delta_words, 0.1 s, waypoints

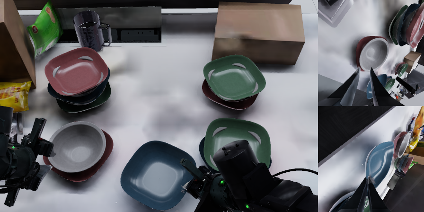R 50 643 275, -54 75 39, -65 -66 37, 4. L -237 613 321, 23 85 47, 36 -53 77, 26. Camera 708, -1 80 60, 100 2 0

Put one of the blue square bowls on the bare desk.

R left 4 down 1 near 2 tipnear 1 ccw 1 tipleft 1 close 4 L left 1 down 3 tipleft 1 close 2
